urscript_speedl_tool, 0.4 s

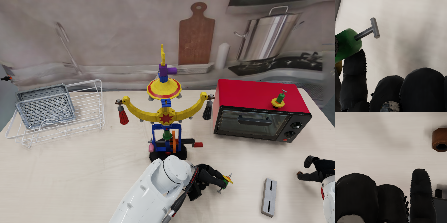R 484 658 302, -32 87 36, -75 0 -67, 41, tips -15 -128 196, -8 -186 194, -4 -127 90, 6 -125 86, 10 -127 69. L 174 640 261, 91 8 -40, 14 85 50, 13, tips -17 147 187, -15 162 177, -11 134 94, -1 132 80, 10 126 67. Camera 697, -2 72 69, 100 3 0

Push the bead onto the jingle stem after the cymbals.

speedl(in_tool([0.008, -0.009, 0.042, 0.00, 0.00, 0.00]), a=5) # right
rq_move(139) # right
set_thumb([0.000, 0.000, 0.000]) # right
set_index([0.000, 0.000, 0.000]) # right
set_middle([0.000, 0.000, 0.000]) # right
set_ring([0.000, 0.000, 0.000]) # right
set_little([0.000, 0.000, 0.000]) # right
speedl(in_tool([0.000, 0.000, 0.000, 0.00, 0.00, 0.00]), a=5) # left
rq_move(255) # left
set_thumb([0.000, 0.000, 0.000]) # left
set_index([0.000, 0.000, 0.000]) # left
set_middle([0.000, 0.000, 0.000]) # left
set_ring([0.000, 0.000, 0.000]) # left
set_little([0.000, 0.000, 0.000]) # left
